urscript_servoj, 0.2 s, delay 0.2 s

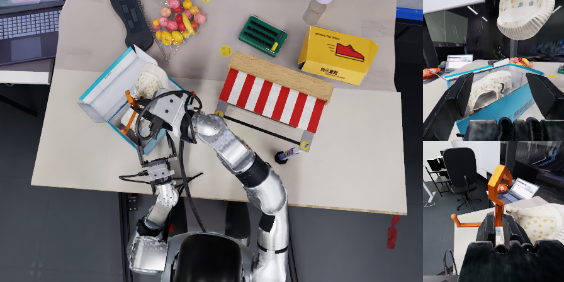R joints -124 -14 48 50 82 44 25, 313 203 358, 22 95 -21, 98 -22 1, 10. L joints 4 20 -13 -49 -7 28 42, 289 208 140, 90 40 16, 41 -91 -5, 72. Camera 154 24 919, 19 3 -98, 17 -99 1
servoj([-2.1635, -0.2441, 0.8308, 0.8661, 1.4288, 0.7719, 0.4336]) # right
rq_move(223) # right
servoj([0.0661, 0.3444, -0.2266, -0.8638, -0.1300, 0.4895, 0.7340]) # left
rq_move(36) # left

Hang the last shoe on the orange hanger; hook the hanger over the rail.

servoj([-2.0896, -0.3757, 0.8294, 0.7339, 1.4373, 0.8115, 0.4947]) # right
rq_move(255) # right
servoj([-0.0242, 0.5620, 0.2905, -0.8926, -0.6967, 0.8410, 0.3983]) # left
rq_move(76) # left
